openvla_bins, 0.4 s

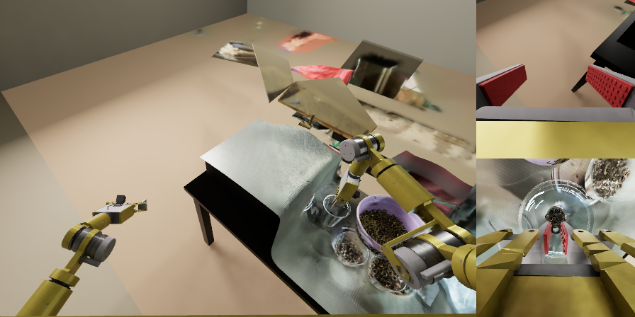R 394 190 919, 0 68 74, -42 67 -62, 15. L -425 178 928, -1 -7 100, 100 1 1, 83. Base. Camera 927, 0 -68 -73

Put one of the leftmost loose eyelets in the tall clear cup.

129 136 135 128 128 128 27 128 128 128 128 128 128 255 128 128 128
